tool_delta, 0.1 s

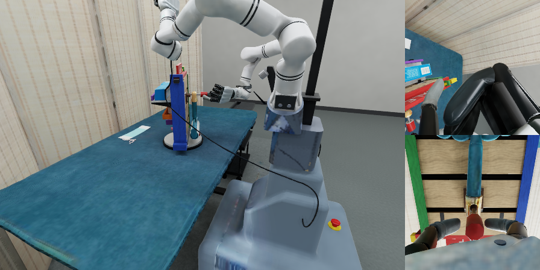R 8 232 1020, -100 1 1, -1 0 -100, 35, tips -3 93 125, -15 122 151, -15 87 76, -34 79 72, -51 80 66. L -153 -96 986, -24 41 88, 22 -86 47, 88, tips 6 71 142, 17 150 151, 21 87 84, 37 78 73, 54 80 67. Camera 486, 0 40 92, 100 1 0

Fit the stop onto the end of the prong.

R498502499500500501507t500501499i500499500 L500500500500500500501t500500500r500500500
